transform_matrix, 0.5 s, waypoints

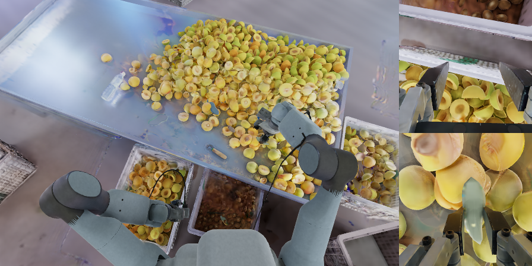R 582 -242 438, 5 7 -100, 80 -60 0, 21. L 251 177 333, 19 -25 -95, -98 6 -21, 55. Camera 73 59 1528, 46 2 -89, 0 -100 -2
right matrix: 0.598 0.800 0.047 0.582 0.797 -0.600 0.067 -0.242 0.082 -0.003 -0.997 0.438; gripper: 0.021
left matrix: -0.112 -0.976 0.185 0.251 -0.966 0.064 -0.249 0.177 0.231 -0.207 -0.951 0.333; gripper: 0.055

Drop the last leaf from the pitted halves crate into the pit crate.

right matrix: 0.598 0.800 0.051 0.569 0.797 -0.600 0.065 -0.236 0.083 0.002 -0.997 0.516; gripper: 0.000
left matrix: -0.087 -0.970 0.226 0.245 -0.975 0.036 -0.218 0.302 0.203 -0.239 -0.949 0.336
